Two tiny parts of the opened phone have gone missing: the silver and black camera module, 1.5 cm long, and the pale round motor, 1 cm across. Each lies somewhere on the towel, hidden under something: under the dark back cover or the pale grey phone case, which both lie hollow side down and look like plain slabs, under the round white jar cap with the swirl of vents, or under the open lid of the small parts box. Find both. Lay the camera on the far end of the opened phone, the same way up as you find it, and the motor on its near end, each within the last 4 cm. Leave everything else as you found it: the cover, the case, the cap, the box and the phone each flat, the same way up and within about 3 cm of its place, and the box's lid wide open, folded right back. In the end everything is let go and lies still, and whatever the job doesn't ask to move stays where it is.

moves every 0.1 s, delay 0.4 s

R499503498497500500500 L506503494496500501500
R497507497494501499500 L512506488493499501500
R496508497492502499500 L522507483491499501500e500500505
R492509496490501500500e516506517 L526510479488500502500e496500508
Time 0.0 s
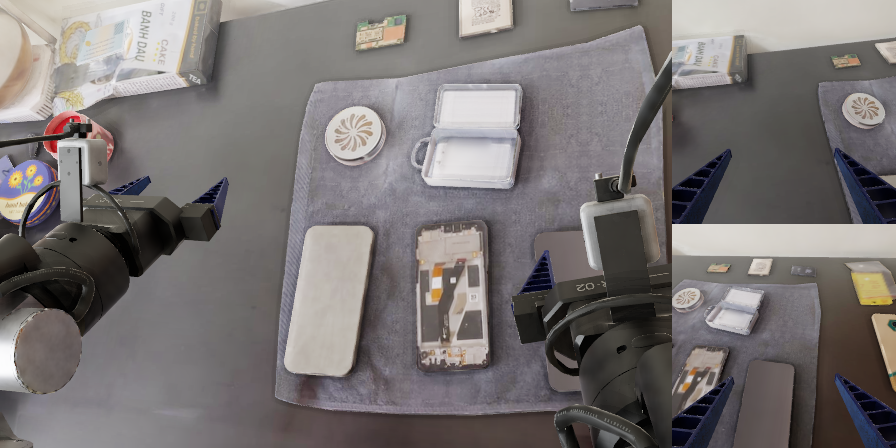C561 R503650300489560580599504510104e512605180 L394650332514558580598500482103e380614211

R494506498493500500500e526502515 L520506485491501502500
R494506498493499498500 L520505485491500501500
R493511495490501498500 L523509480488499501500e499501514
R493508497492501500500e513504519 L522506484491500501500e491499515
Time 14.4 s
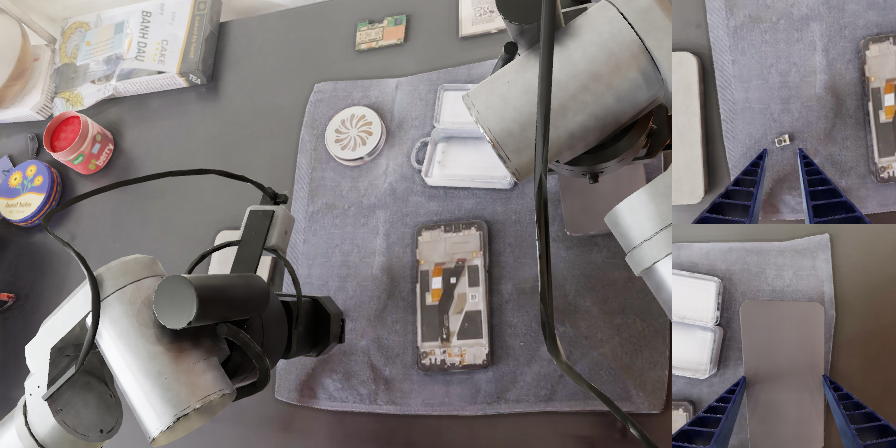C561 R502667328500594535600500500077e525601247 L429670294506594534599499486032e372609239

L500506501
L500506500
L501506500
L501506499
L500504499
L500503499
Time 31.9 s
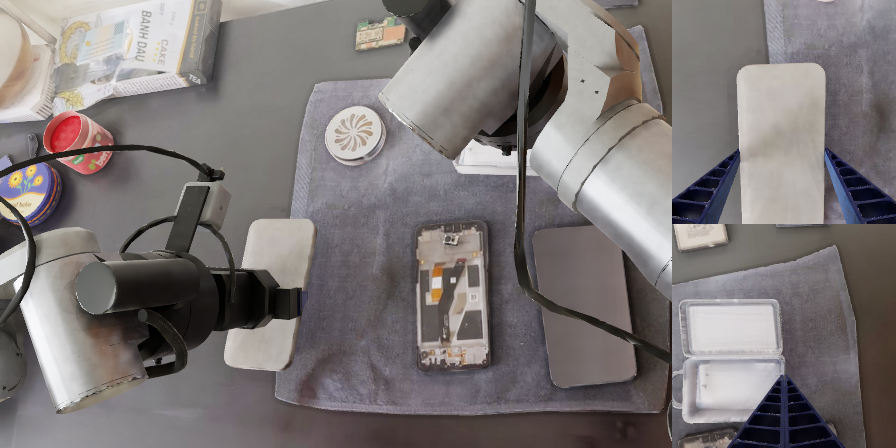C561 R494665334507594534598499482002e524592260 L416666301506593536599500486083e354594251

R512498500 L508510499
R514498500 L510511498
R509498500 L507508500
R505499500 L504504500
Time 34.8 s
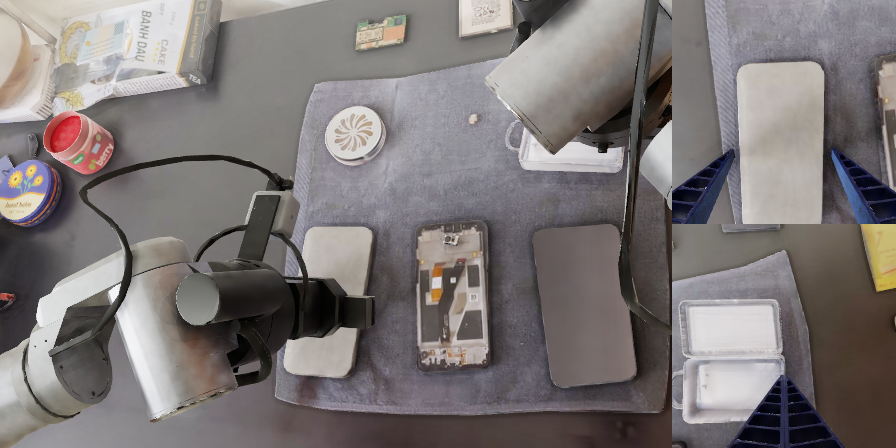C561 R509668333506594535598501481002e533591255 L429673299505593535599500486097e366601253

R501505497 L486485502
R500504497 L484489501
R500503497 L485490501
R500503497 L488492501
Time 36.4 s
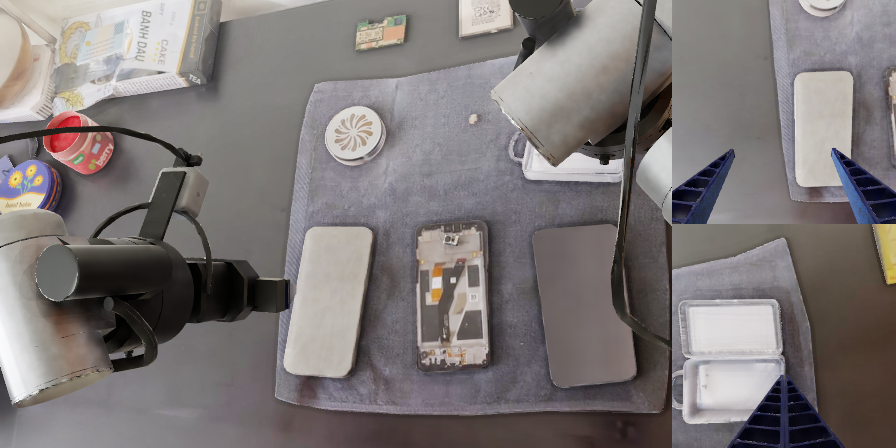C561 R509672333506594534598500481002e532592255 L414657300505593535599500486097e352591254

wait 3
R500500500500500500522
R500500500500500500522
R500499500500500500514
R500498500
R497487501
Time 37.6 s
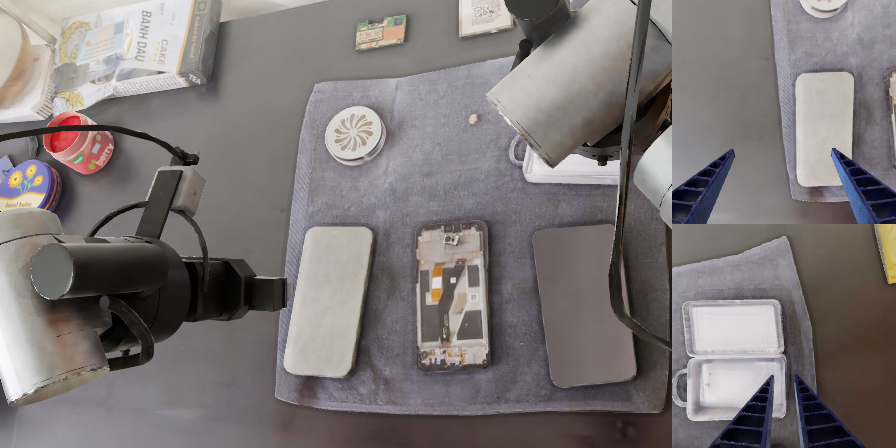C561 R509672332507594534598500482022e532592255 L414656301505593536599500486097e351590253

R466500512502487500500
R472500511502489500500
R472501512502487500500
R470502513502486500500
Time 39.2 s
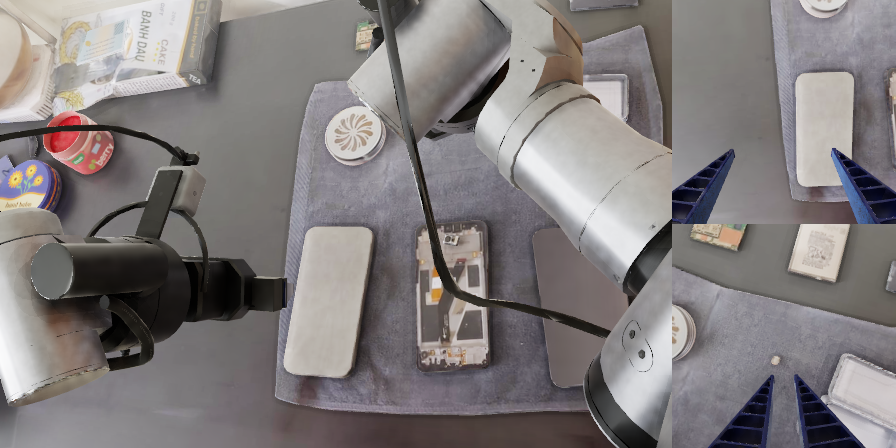C561 R474669346489590541597500526022e513589266 L414656301505593536599500486097e351590253

R496504502
R497503502
R498501501
hold
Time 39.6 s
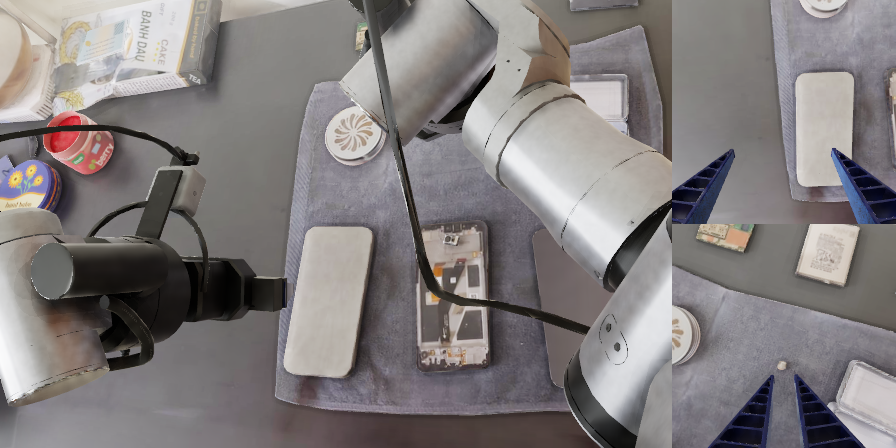C561 R472670347489590541596500527022e511589267 L414656301505593536599500486097e351590253

hold
hold
R501503499
R501506500
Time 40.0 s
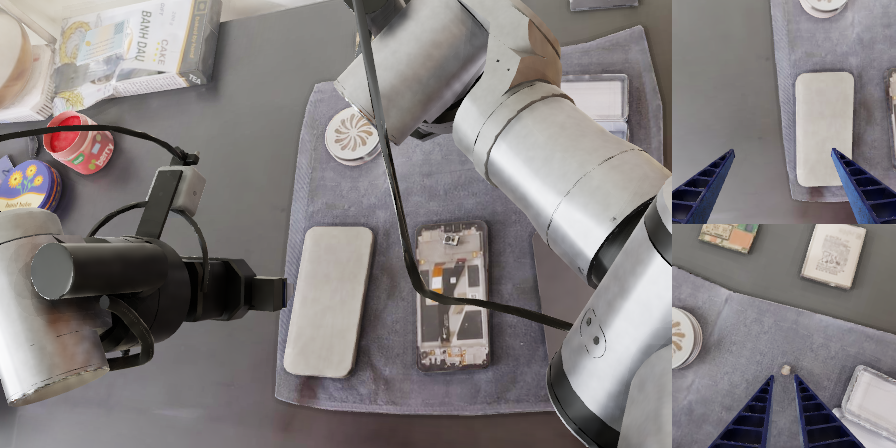C561 R470670348488590541596500528022e509588267 L414656301505593536599500486097e351590253

R501507500
R501507499
R501507500
R501507500
R501505500
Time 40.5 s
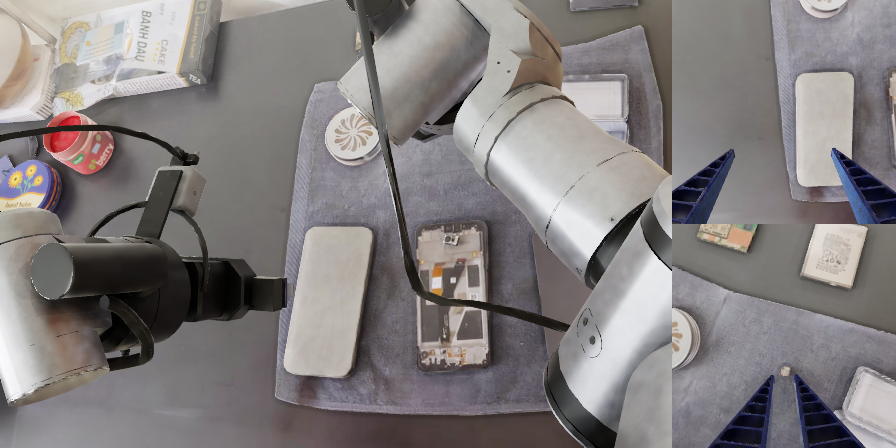C561 R471672348488590541596500527022e509588267 L414656301505593536599500486097e351590253

R500503500
R500503500
R500503500e503496503
R500502500e503496503
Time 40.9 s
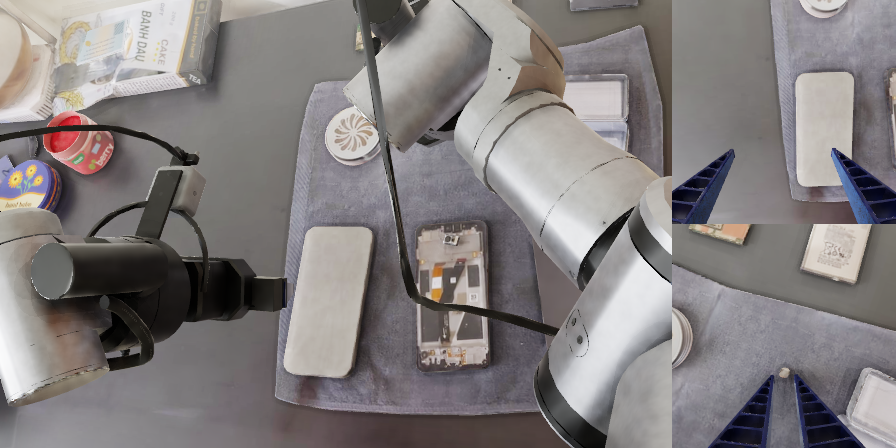C561 R471674348488590541596500527022e508589267 L414656301505593536599500486097e351590253

R503503500
R503503500
R500500500
R500500500
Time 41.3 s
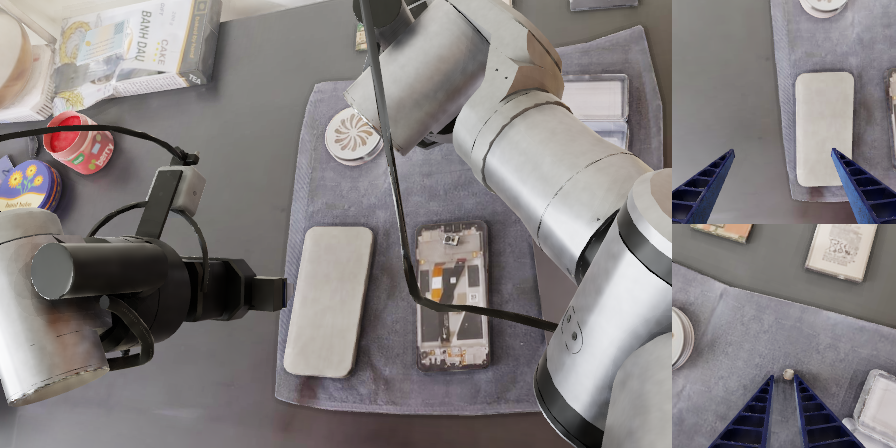C561 R470675348488590541596500528022e507588268 L414656301505593536599500486097e351590253

hold
hold
hold
hold
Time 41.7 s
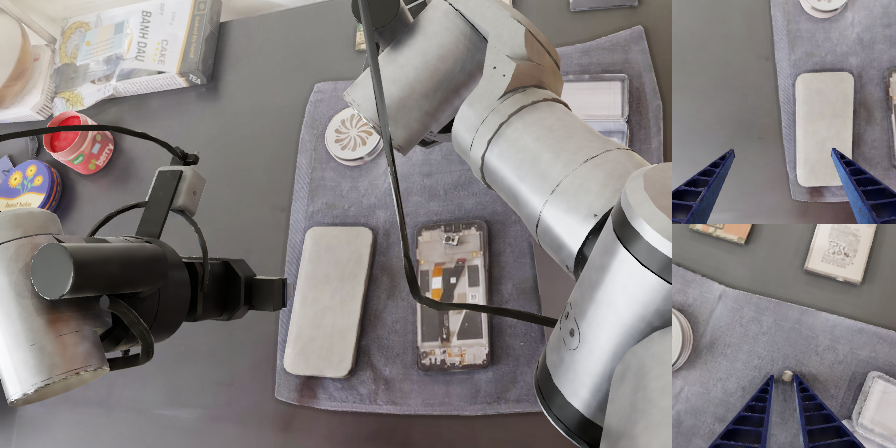C561 R470675348488590541596500528022e507588268 L414656301505593536599500486097e351590253

R501500500500500500483
R501500500500500500483
R500500500500500500493
hold
hold
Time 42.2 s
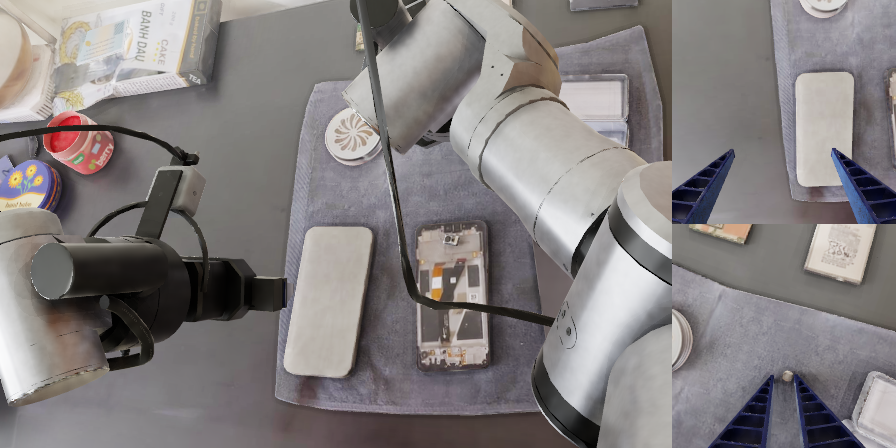C561 R470675348488590541596500528018e507587268 L414656301505593536599500486097e351590253

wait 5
R500488499
R500476498
R498478486501498501500
R495486472
R495492467500497500500
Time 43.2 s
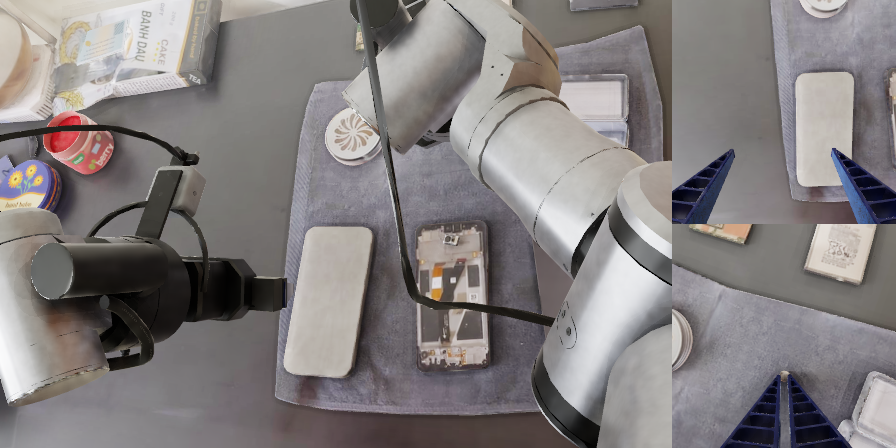C561 R470674348488590541596500527009e508588268 L414656301505593536599500486097e351590253

R493496466500496500500
R494499465500496500500
R494501462500496500500
R496500476
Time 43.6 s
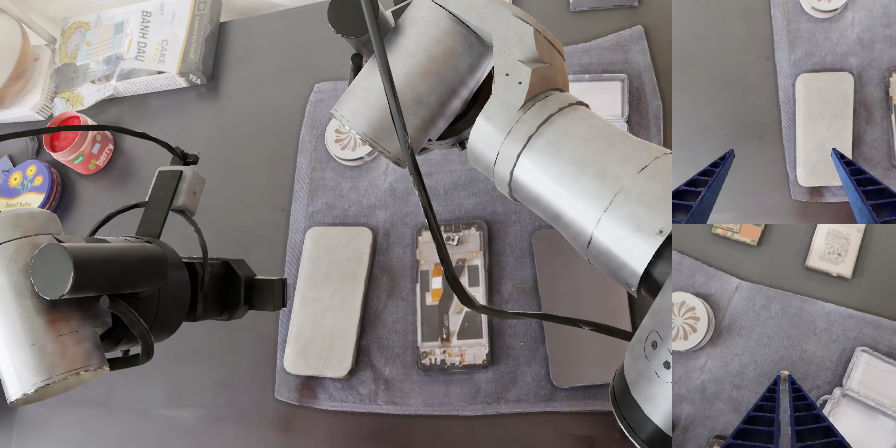C561 R470667341488590541596500529009e517589265 L414656301505593536599500486097e351590253

R497501476499498501500
R497500470500498500500
R496502462500497500500
R495501475
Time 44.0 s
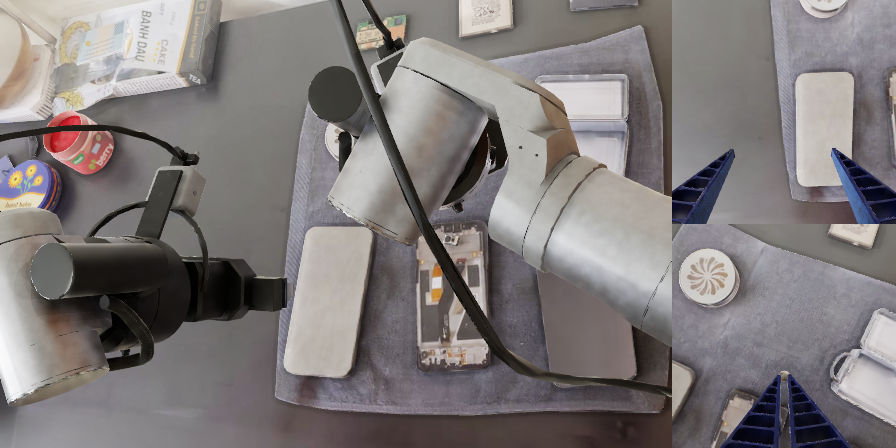C561 R467666328486590541594500533009e524593259 L414656301505593536599500486097e351590253

R497501476499498500500e504509485
R497500469500497500500e505510482
R494500463
R497499477500498500500
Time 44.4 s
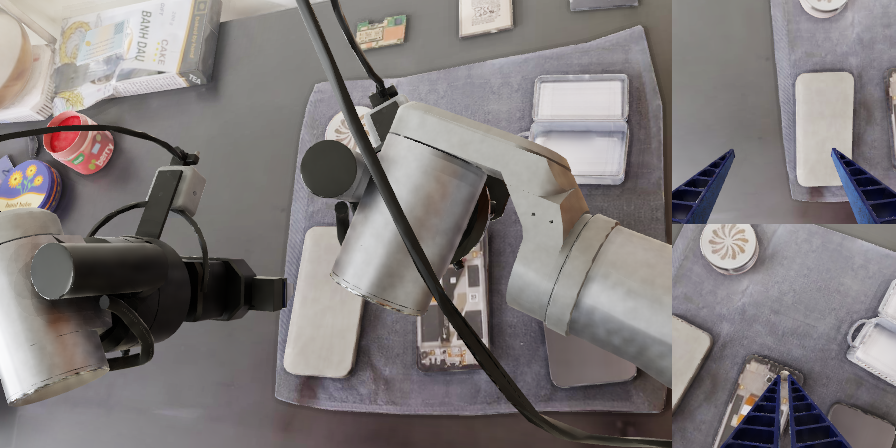C561 R466666316484590540593500536009e529595253 L414656301505593536599500486097e351590253

R496500475
R497500469500498500500
R495502463499496500500
R497501476
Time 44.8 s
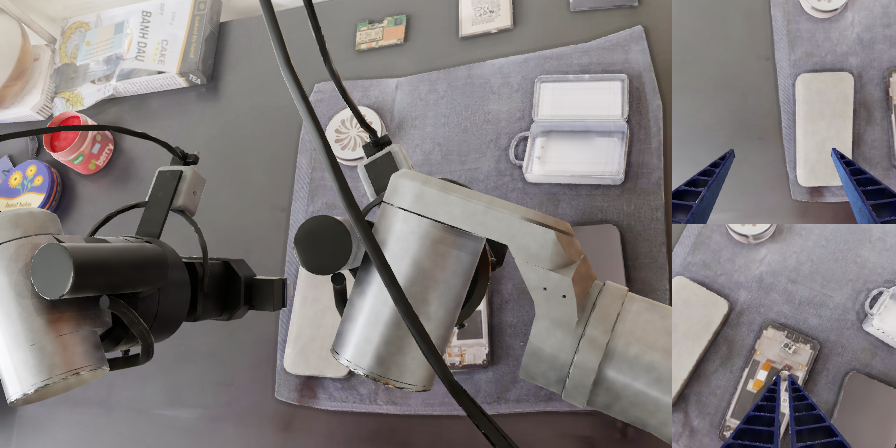C561 R465666304483590540592500539009e531598247 L414656301505593536599500486097e351590253

R497503481
R498506482500499500500
R498507481
R499505485499499500500
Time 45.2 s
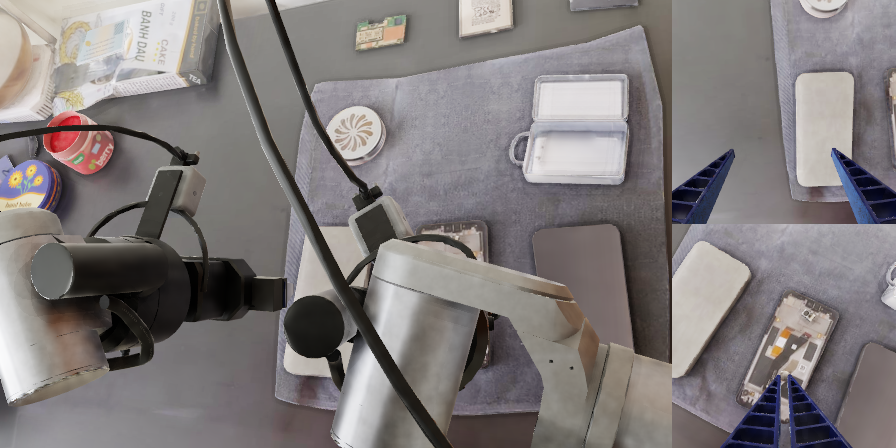C561 R463666293482590539590500543009e533600242 L414656301505593536599500486097e351590253

R499503491
R500505496e500504491
R501507498e499504491
R500507499
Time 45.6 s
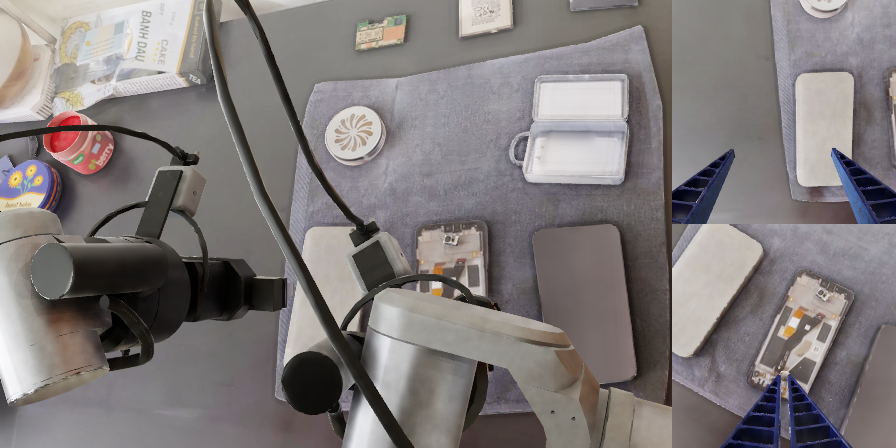C561 R462668286481590539590500544009e534602239 L414656301505593536599500486097e351590253

R501505502
R500505500
R500506499
R499506499
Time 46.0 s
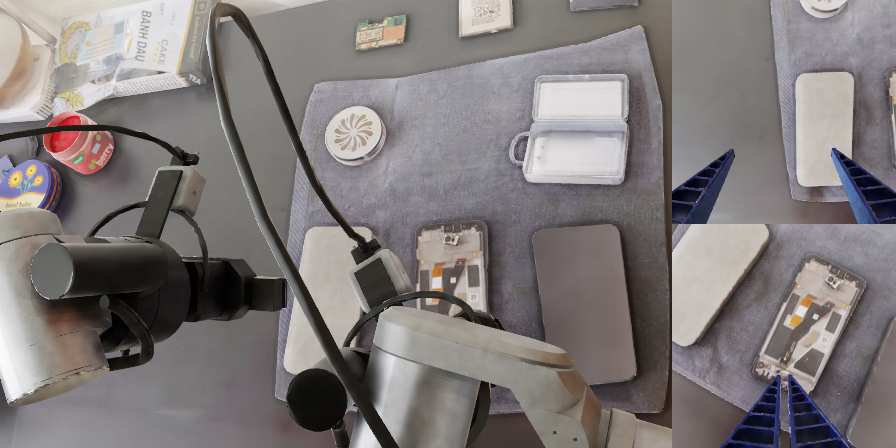C561 R462670284481591538589500545009e533603236 L414656301505593536599500486097e351590253

R500504499
hold
hold
hold
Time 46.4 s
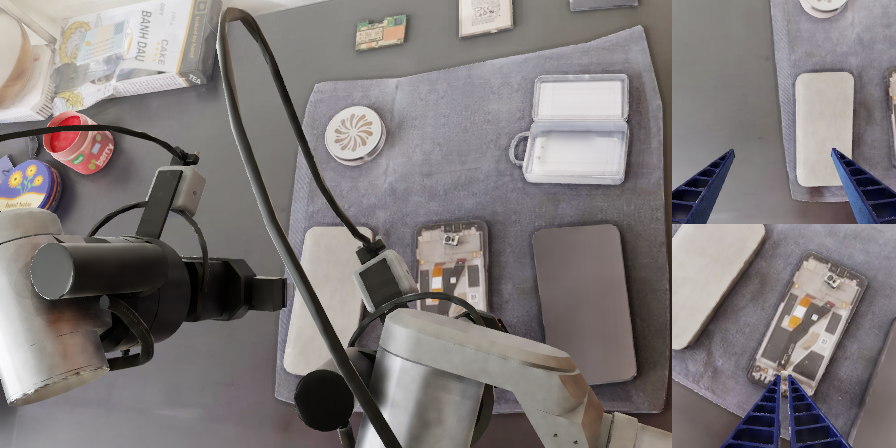C561 R463672284481590538590500544009e533603235 L414656301505593536599500486097e351590253

R500500499500499500513
R500499499500499500513
R500498499500500500509
R500498499
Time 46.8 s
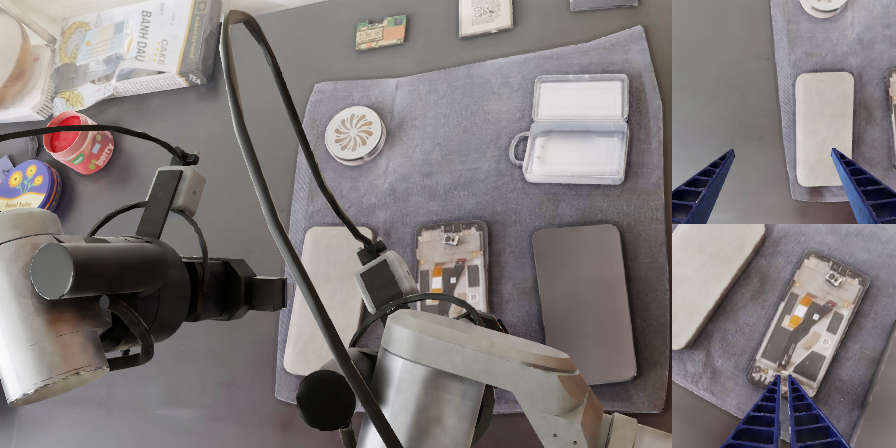C561 R462673284481590538590500544009e533603235 L414656301505593536599500486097e351590253

R502488502
R504477504
R513479518501506501500
R522488527500512501500
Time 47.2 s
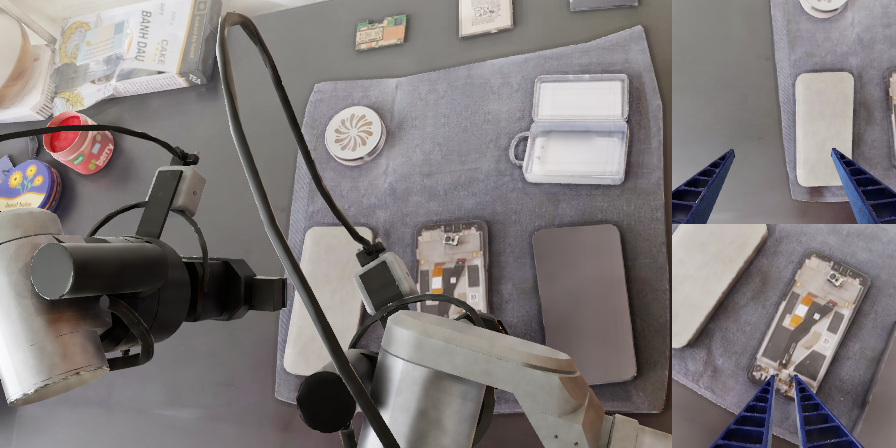C561 R462673284481590538589500545021e534603235 L414656301505593536599500486097e351590253

R519494521500510500500
R518496521500509499500
R523498524499511500500
R527498530499512500500
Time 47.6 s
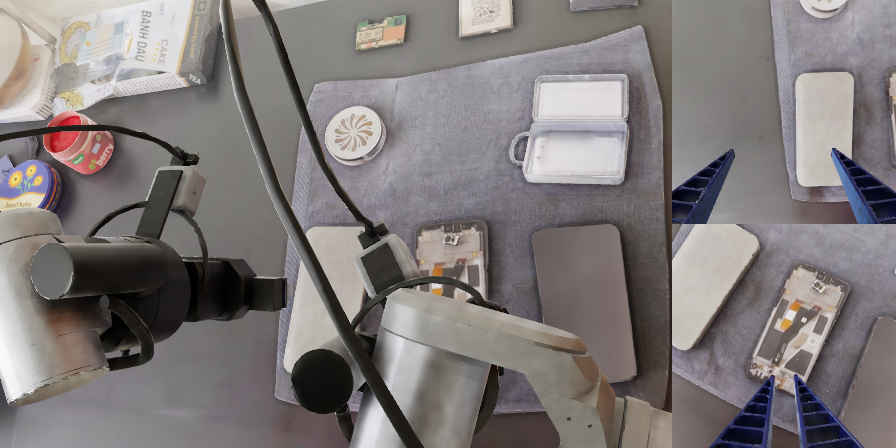C561 R466667287482591538591501541021e535601237 L414656301505593536599500486097e351590253

R527498530499512500500
R527497530499512500500e498499505
R527497529499512499500e497499505
R526498527499513500500
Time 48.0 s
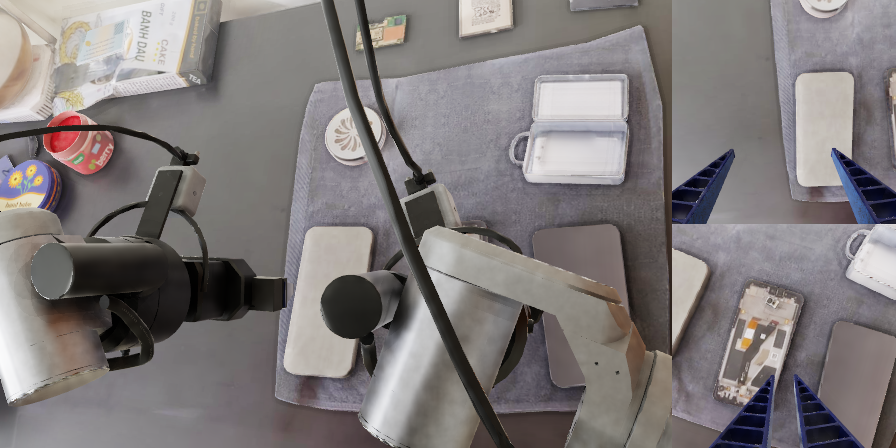C561 R474666295488592538596501527021e536600239 L414656301505593536599500486097e351590253

R526498529499513500500
R526498529499512500500
R525497529499513500500
R526497528499515500500
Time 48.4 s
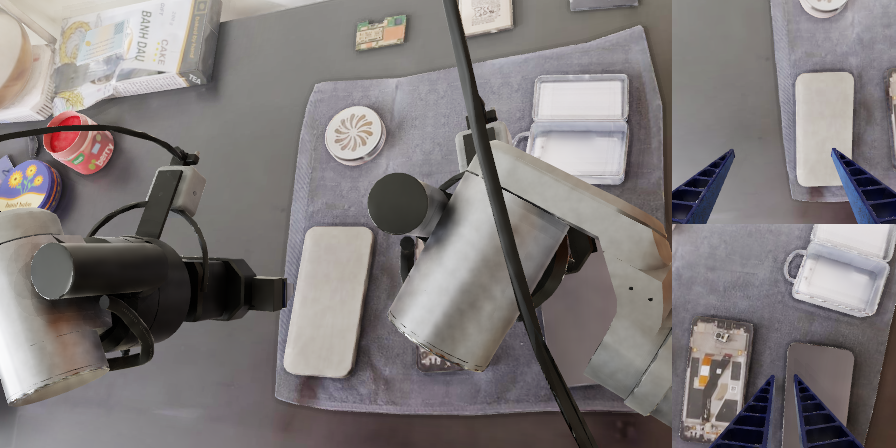C561 R485667306495593537599501511021e536599242 L414656301505593536599500486097e351590253

R520497522499512500500
R517498519500506500505
R515499518500503501505
R515499517500503501500
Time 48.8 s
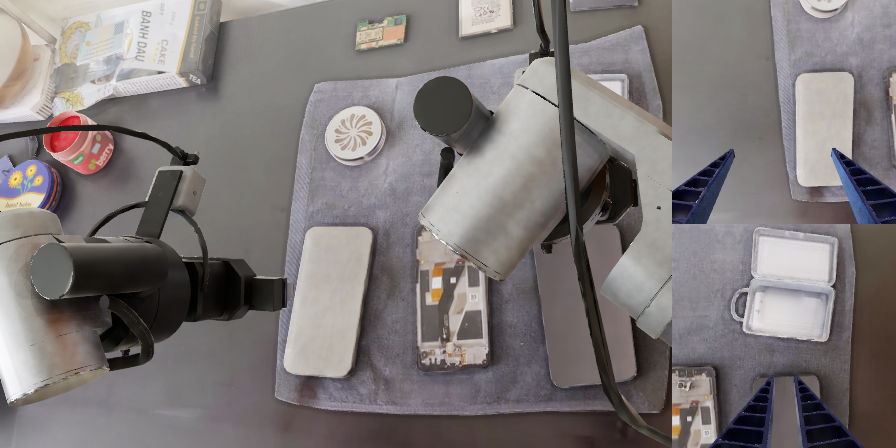C561 R496667317503594535600500493021e535597246 L414656301505593536599500486097e351590253

R514498515
R511498512
R507497508
R505498507501502500500
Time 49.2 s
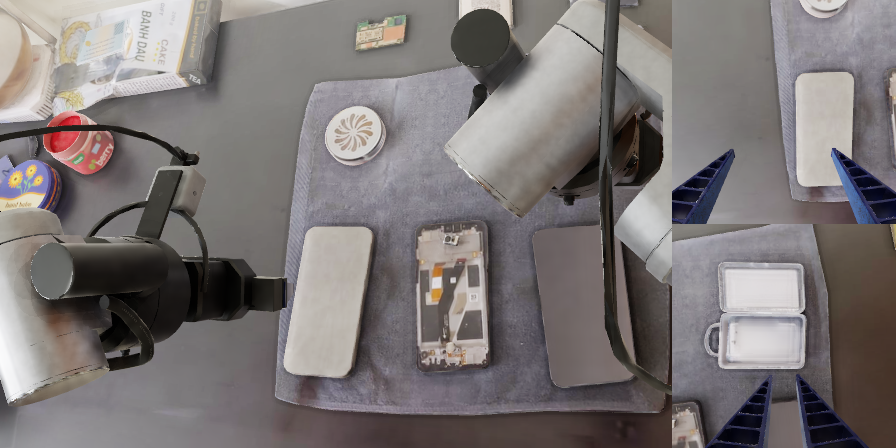C561 R502667324505594533599500485025e534595250 L414656301505593536599500486097e351590253

R505498508
R505498508
R504497508
R504498507
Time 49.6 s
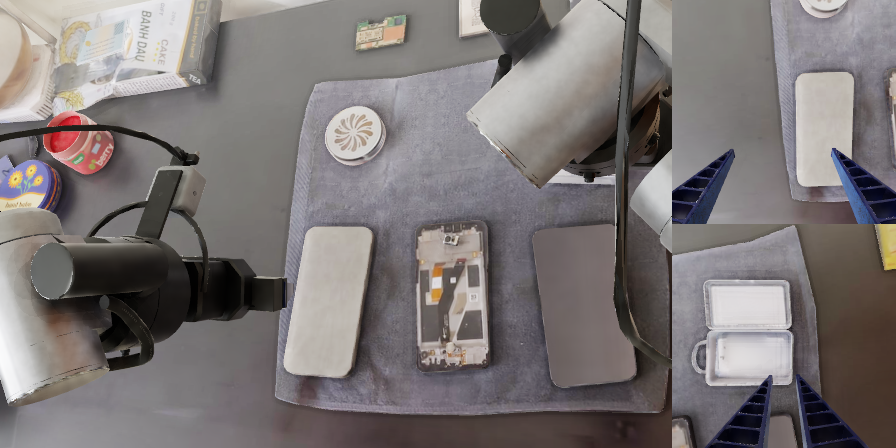C561 R506667327506594533599500483026e534594252 L414656301505593536599500486097e351590253

R504498507
R503498506
R501497505
R500497503
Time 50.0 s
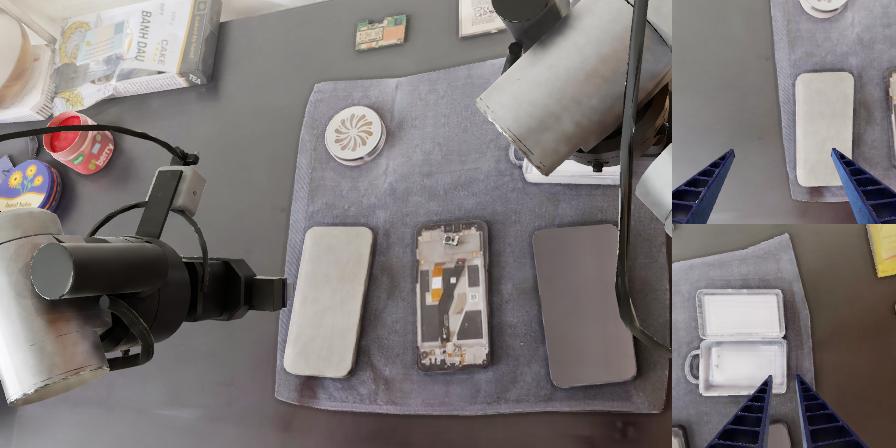C561 R508668329506594534598499483026e534593252 L414656301505593536599500486097e351590253

R499497503
R499497503
R500497503
R500497502
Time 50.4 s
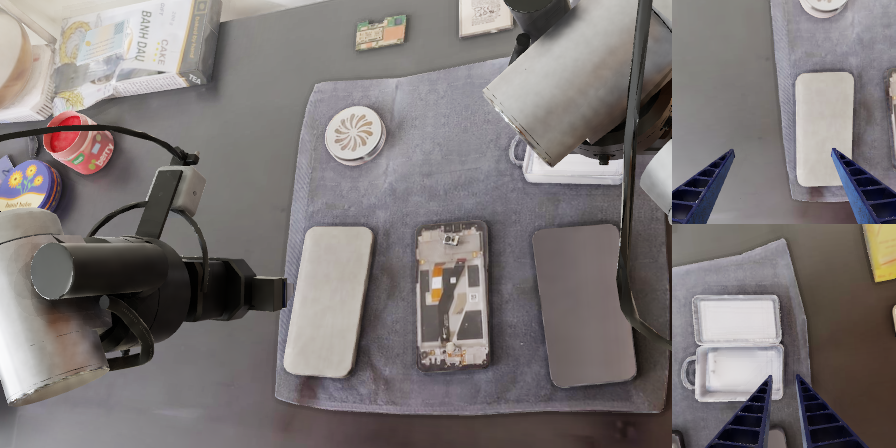C561 R509668330507594534598499482026e533593253 L414656301505593536599500486097e351590253

R500497502
R499497502
R500498502
R500498502
R500498502
R500498502
R500498502
R500498502
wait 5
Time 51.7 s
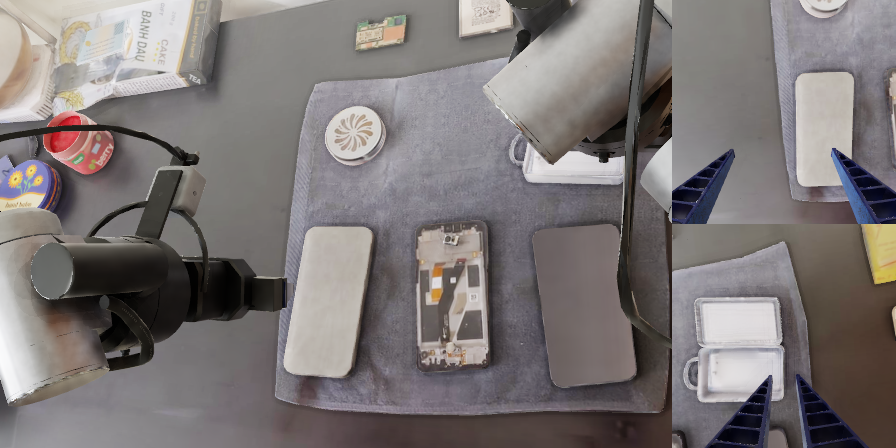C561 R509667331506594534598500482026e533593253 L414656301505593536599500486097e351590253

hold
R500505502
R499509503
R500509503
R500507502
R500507500
R499508499
R500508498
R500508498
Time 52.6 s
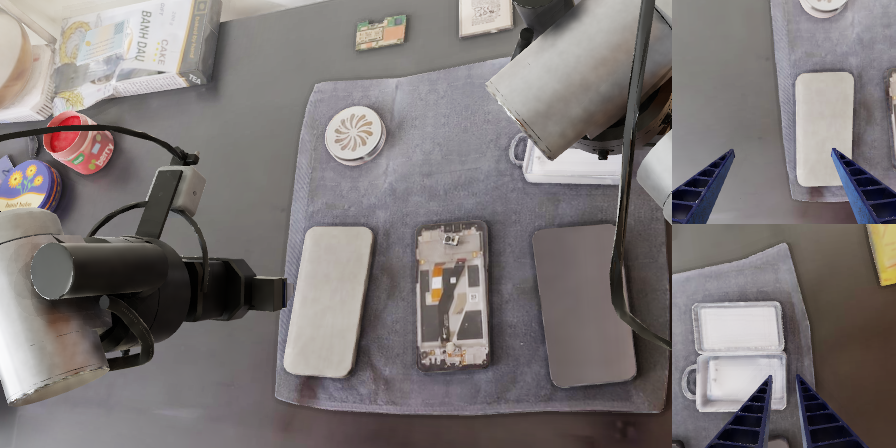C561 R509670332506594534598501481026e532593254 L414656301505593536599500486097e351590253

R500508498
R500506497
R501503497
R501503497
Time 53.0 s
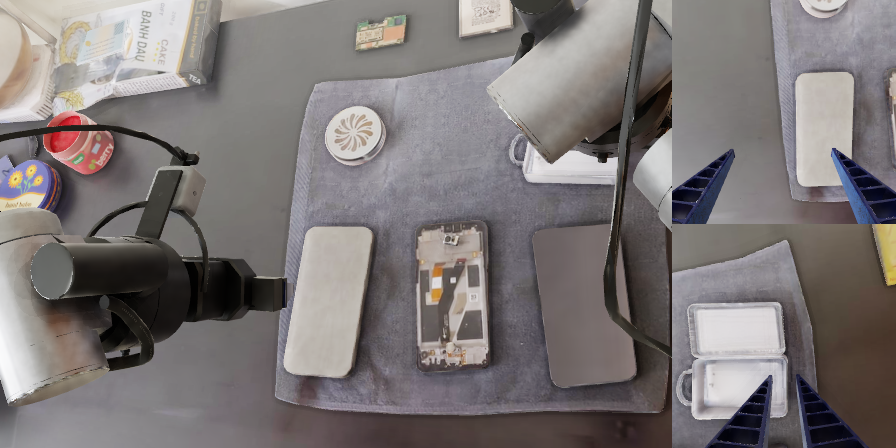C561 R509672333506594535598501481026e531593254 L414656301505593536599500486097e351590253

R500503497
R500502498
R501502498
R500502498
R500502498
R500502498
R500502498
R500502498
R501502498
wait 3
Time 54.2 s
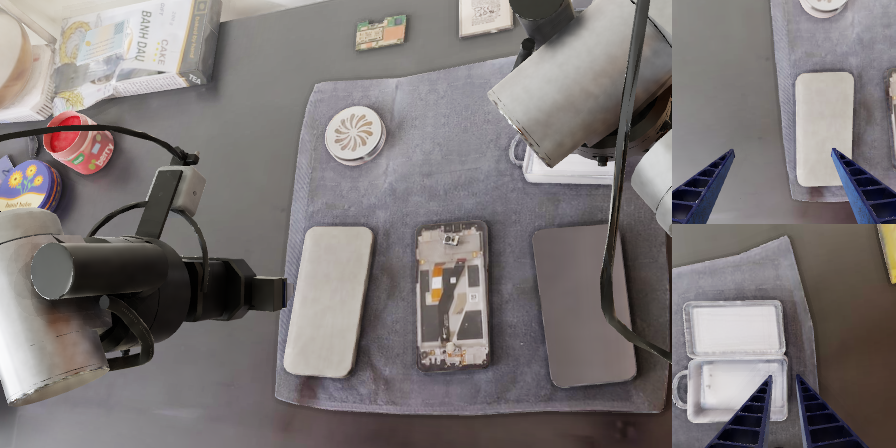C561 R508673333506594534598501482026e531594254 L414656301505593536599500486097e351590253

hold
R500500500500499500474
R500500500500499500474
R500500500500500500488
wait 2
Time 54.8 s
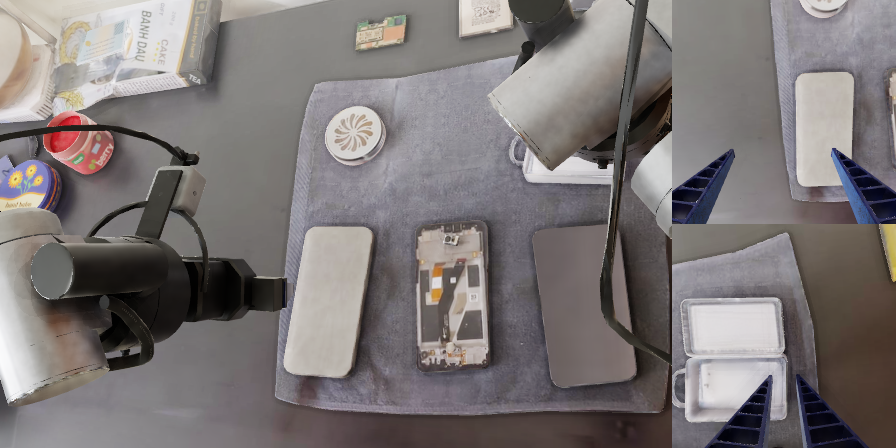C561 R508673332506594534598500482019e531594254 L414656301505593536599500486097e351590253

hold
R499488500
R498477500
R484478504
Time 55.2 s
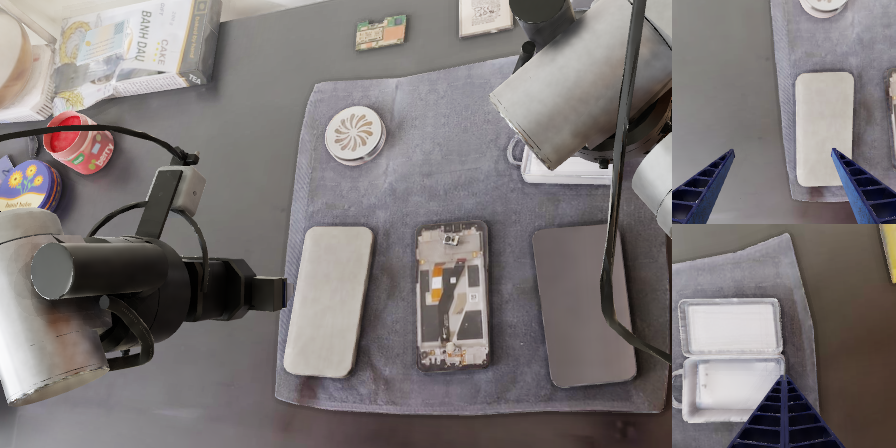C561 R509673332506594534598500483002e531594254 L414656301505593536599500486097e351590253

R470484508
R467489507
R468494505
R467498505500501500499
R466499505
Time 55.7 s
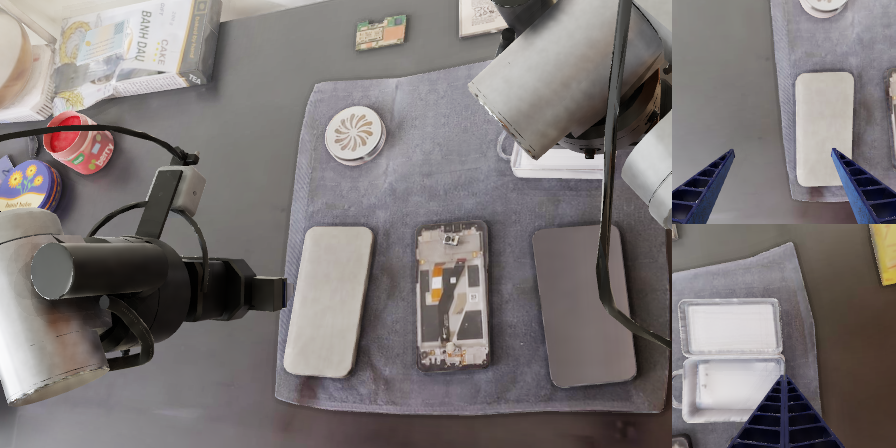C561 R505667332506594534598500482002e530593255 L414656301505593536599500486097e351590253

R480498504
R486503503
R487508502
R485508502
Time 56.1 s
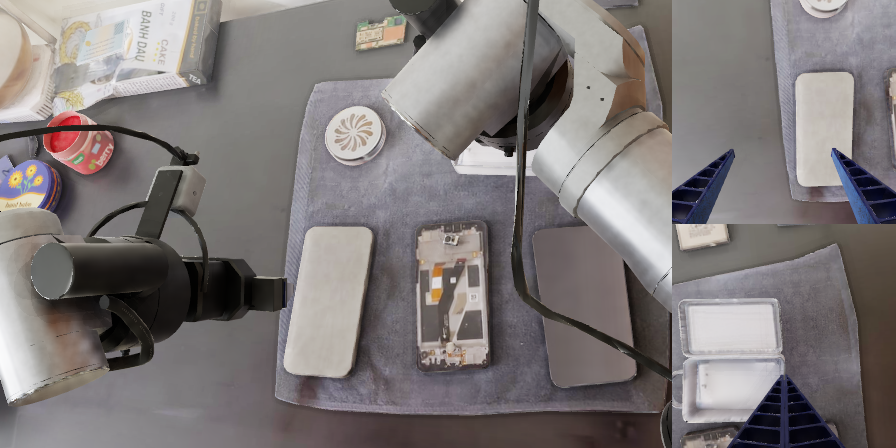C561 R491665334506594534598500482002e522593260 L414656301505593536599500486097e351590253

R490506503
R494503502
R498504501
R499505501
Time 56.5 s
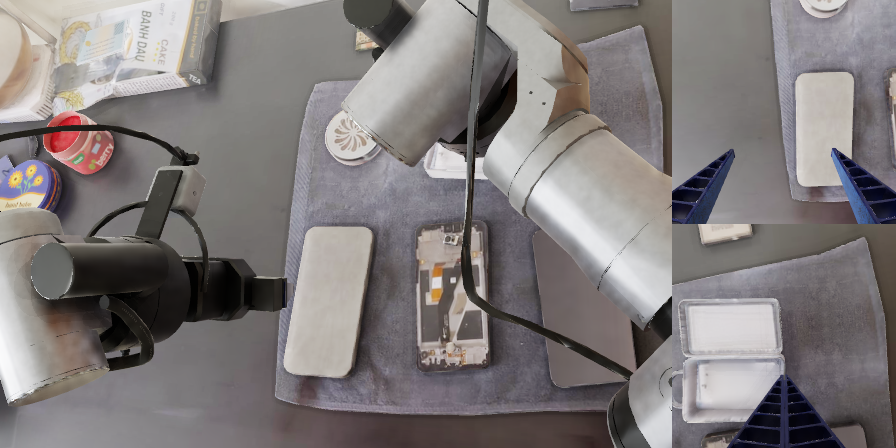C561 R484667335506594534598500482002e517593261 L414656301505593536599500486097e351590253

R499506501
R499506500
R499506500
R499506500
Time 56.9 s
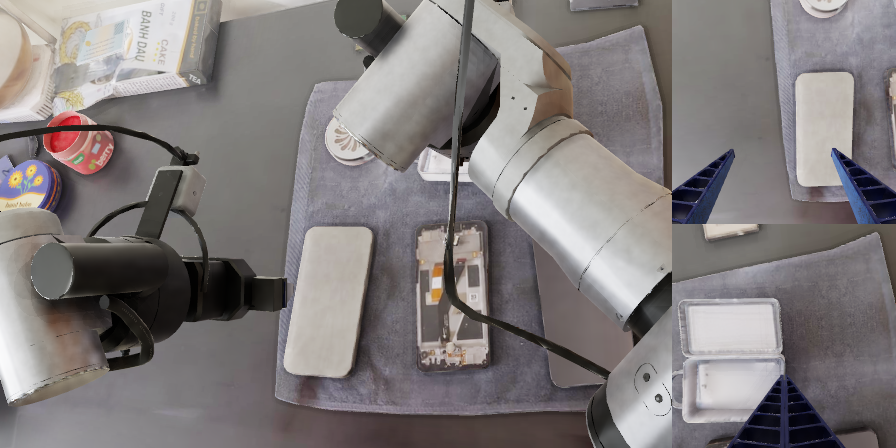C561 R482670335506594534598500482002e514593262 L414656301505593536599500486097e351590253

R500505500
R500503500
hold
hold
